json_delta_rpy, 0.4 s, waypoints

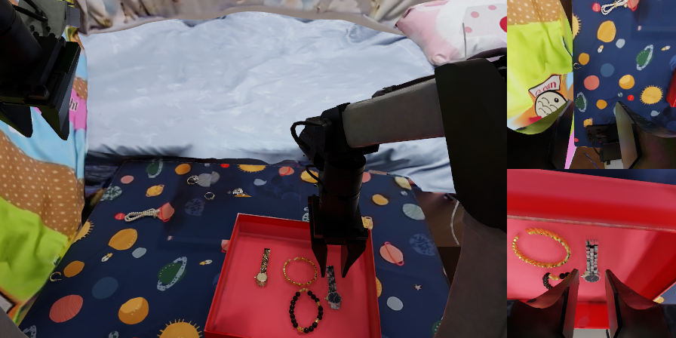R 240 -138 35, -2 -1 -100, -9 -100 1, 28. L 282 266 285, 44 -2 -90, -12 -99 -4, 46. Camera -160 2 549, 79 -2 -61, -2 -100 0

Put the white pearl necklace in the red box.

{"right": {"position": {"x": -6.0, "y": -18.2, "z": 81.7}, "rotation": {"roll": 0.1, "pitch": -0.1, "yaw": -0.4}}, "left": {"position": {"x": 45.5, "y": -18.9, "z": -63.3}, "rotation": {"roll": 4.0, "pitch": 6.6, "yaw": -19.4}, "grip": 0.52}}
